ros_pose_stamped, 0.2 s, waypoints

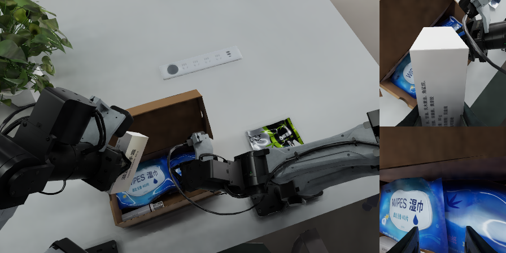R 140 -27 96, 54 49 -68, 14 -85 -50, 41. L 130 94 303, 15 -45 -88, -72 -66 21, 26. Camera -75 21 827, 40 -13 -91, -32 -95 0
right_pose: {position: {x: 0.1402, y: -0.0271, z: 0.0964}, orientation: {x: -0.917, y: 0.012, z: -0.292, w: 0.271}}
right_gripper: {position: 0.0412}
left_pose: {position: {x: 0.1300, y: 0.0936, z: 0.3026}, orientation: {x: 0.897, y: -0.370, z: 0.158, w: 0.184}}
left_gripper: {position: 0.0255}

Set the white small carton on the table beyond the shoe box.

right_pose: {position: {x: 0.1512, y: -0.0207, z: 0.1135}, orientation: {x: -0.894, y: 0.044, z: -0.324, w: 0.305}}
right_gripper: {position: 0.0401}
left_pose: {position: {x: 0.1498, y: 0.1617, z: 0.3178}, orientation: {x: 0.941, y: -0.199, z: 0.219, w: 0.166}}
left_gripper: {position: 0.0180}
